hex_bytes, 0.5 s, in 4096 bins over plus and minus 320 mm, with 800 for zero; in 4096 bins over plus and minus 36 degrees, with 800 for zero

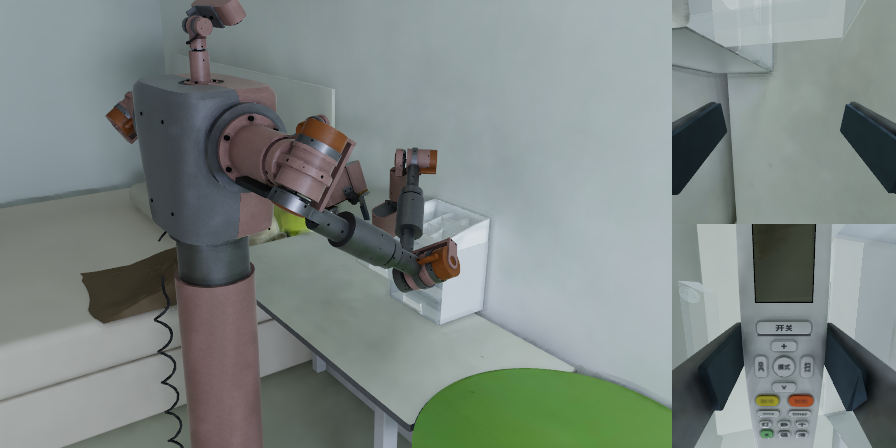R 158 644 1563, 3 94 35, 81 -23 54, 47. L 51 615 1699, 32 94 -9, -80 22 -55, 78. Camera 837, 0 34 94, 100 0 0

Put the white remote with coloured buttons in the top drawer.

7E78008598197EC7F5435800800800800800800011
